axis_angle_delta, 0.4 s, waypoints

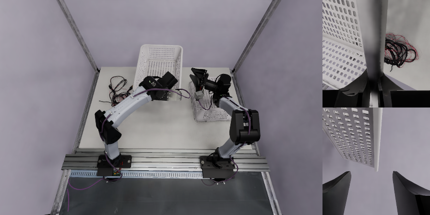R 445 -149 295, 38 92 3, -13 3 99, 60. L 326 67 267, 55 -6 -83, -83 5 -55, 8. Camera -174 28 972, 50 0 -87, 1 -100 0

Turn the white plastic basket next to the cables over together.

right position: -0.6 7.2 0.2; rotation: -0.39 0.26 0.88 5.7
left position: -0.3 0.0 -0.3; rotation: 0.93 0.26 0.26 2.1; gripper: 0.0
